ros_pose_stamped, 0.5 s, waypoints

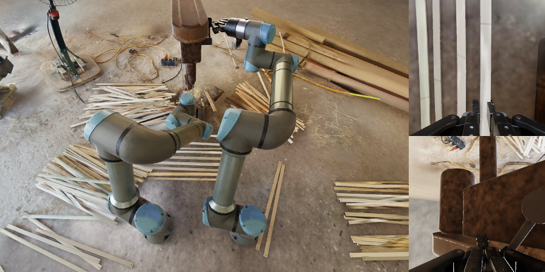R 817 -24 578, 63 75 -21, -76 65 1, 0. L 523 83 50, 0 0 -100, 100 0 0, 13. Camera -167 9 1072, 55 -2 -83, 1 -100 3
right_pose: {position: {x: 0.8167, y: -0.0237, z: 0.5779}, orientation: {x: -0.325, y: 0.706, z: 0.267, w: 0.569}}
right_gripper: {position: 0.0003}
left_pose: {position: {x: 0.5229, y: 0.0826, z: 0.0501}, orientation: {x: -0.708, y: -0.707, z: 0.000, w: 0.001}}
left_gripper: {position: 0.0132}

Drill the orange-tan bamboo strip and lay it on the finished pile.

right_pose: {position: {x: 0.8167, y: -0.0239, z: 0.5779}, orientation: {x: -0.326, y: 0.706, z: 0.267, w: 0.569}}
right_gripper: {position: 0.0000}
left_pose: {position: {x: 0.6027, y: 0.2297, z: 0.1606}, orientation: {x: -0.760, y: -0.650, z: 0.000, w: 0.000}}
left_gripper: {position: 0.0000}
